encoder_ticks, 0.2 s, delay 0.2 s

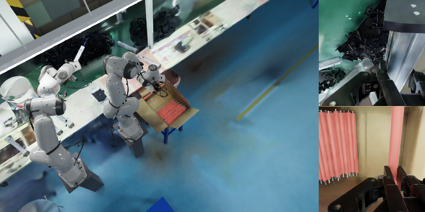R joints -21 10 -48 -157 24 167 -4, 103 -668 45, 0 -9 -100, 100 2 0, 14. L joints 129 -32 -160 -104 40 192 -15, 639 -242 262, 67 -47 -58, 74 50 45, 32. Camera -677 -28 1675, 34 -30 -89, -64 -76 1
1804,2160,1505,264,2317,3948,2003,14,3517,1685,231,869,2502,4230,1878,32

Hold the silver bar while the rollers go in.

1804,2159,1505,264,2317,3948,2003,0,3515,1719,211,829,2256,4009,2152,0
